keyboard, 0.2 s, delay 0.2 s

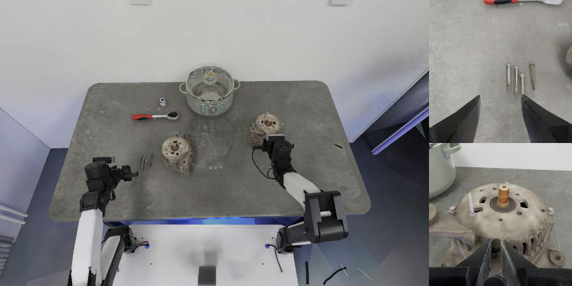R 250 849 531, -4 38 92, 100 1 4, 8. L -349 823 367, -4 68 73, 100 0 5, 39. Camera 979, 1 86 50, 100 -1 0

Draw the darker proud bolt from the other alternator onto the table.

R> r19 x8
